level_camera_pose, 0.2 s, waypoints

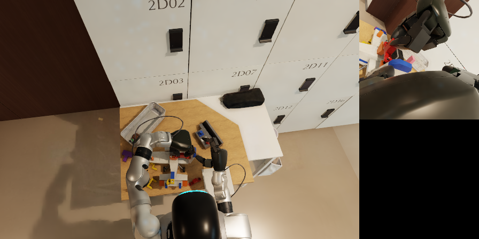R 83 930 358, -86 12 49, 27 -71 65, 74, tips -33 39 131, -34 124 127, -56 43 54. L 7 951 338, 1 99 -16, 100 -1 -3, 16, tips 6 72 129, 2 94 130, 43 42 58. Camera 1115, 0 88 47, 100 0 0
R521732340414512549527429565074t500500500i500500500m500500500 L502738335501599484600499497016t500500500i500500500m500500500

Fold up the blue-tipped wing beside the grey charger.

R521732340414512549527429565079 L502740335500599483600500497000
